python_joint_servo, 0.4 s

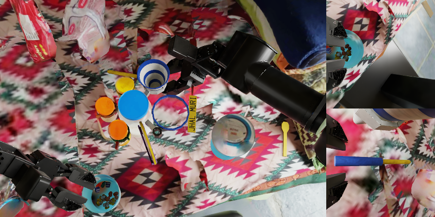R joints -51 -30 65 -63 -27 24 38, 562 -93 12, 26 58 -77, 92 -40 0, 43. L joints -81 70 -111 -107 17 -21 -61, 257 175 128, -38 -52 -77, -72 68 -10, 24. Camera 158 6 865, 34 -8 -94, -23 -97 0
right.servo_j([-0.895, -0.520, 1.142, -1.102, -0.471, 0.418, 0.664])
right.gripper.move(0.043)
left.servo_j([-1.419, 1.217, -1.942, -1.876, 0.295, -0.373, -1.070])
left.gripper.move(0.024)

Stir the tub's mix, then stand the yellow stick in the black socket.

right.gripper.move(0.042)
left.servo_j([-1.387, 1.247, -1.957, -1.840, 0.306, -0.424, -1.042])
